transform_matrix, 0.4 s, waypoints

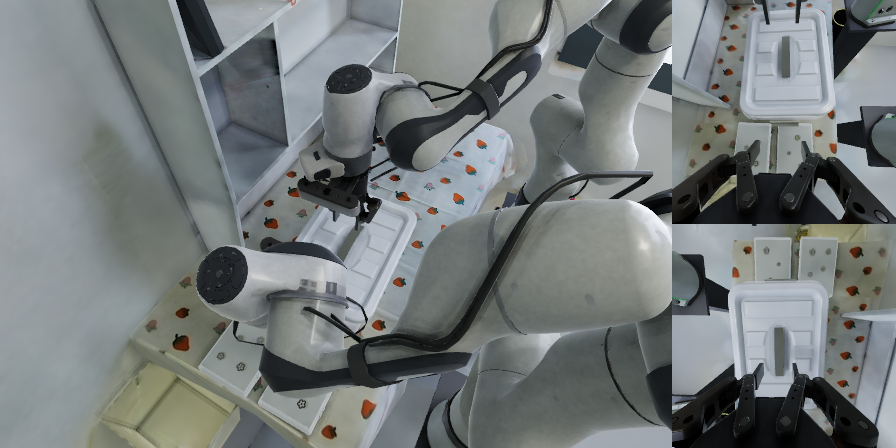R 388 78 267, 0 0 -100, 100 2 0, 50. L 388 309 242, 0 -34 -94, -100 0 0, 69. Camera 153 578 989, 28 -53 -80, -89 -46 0
right matrix: -0.019 1.000 0.002 0.388 1.000 0.019 0.002 0.078 0.002 0.002 -1.000 0.267; gripper: 0.050
left matrix: 0.002 -1.000 0.003 0.388 -0.941 -0.003 -0.337 0.309 0.337 -0.002 -0.941 0.242; gripper: 0.069

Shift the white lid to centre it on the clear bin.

right matrix: -0.020 1.000 0.002 0.388 1.000 0.020 0.001 0.078 0.001 0.002 -1.000 0.264
left gripper: 0.070
